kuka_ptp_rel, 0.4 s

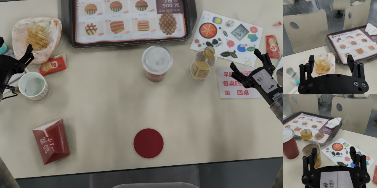R joints -18 9 32 -123 8 27 53, 418 -281 184, 88 44 -19, 45 -89 1, 70. L joints 4 15 -30 -125 -4 48 -47, 466 321 244, 93 -28 -26, -29 -96 -2, 70. Camera 113 17 1078, 25 -1 -97, -5 -100 0

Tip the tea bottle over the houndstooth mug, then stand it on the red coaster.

R: PTP_REL {A1 -4.75, A2 0.51, A3 -1.98, A4 4.94, A5 3.72, A6 -11.04, A7 2.08}
